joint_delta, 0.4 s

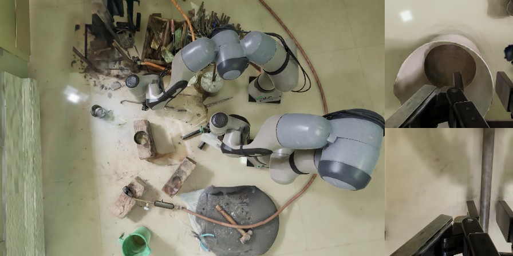R joints 4 51 9 -82 -6 134 18, 711 -60 16, 1 6 -100, 8 100 6, 25. L joints -7 -15 -19 -170 -11 149 99, 265 102 73, -11 5 -99, 90 -41 -12, 38. Camera 408 217 1141, 1 -12 -99, -100 -7 0

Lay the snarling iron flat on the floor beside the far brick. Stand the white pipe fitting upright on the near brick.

R500496500495498497501501 L505507496508506498493499
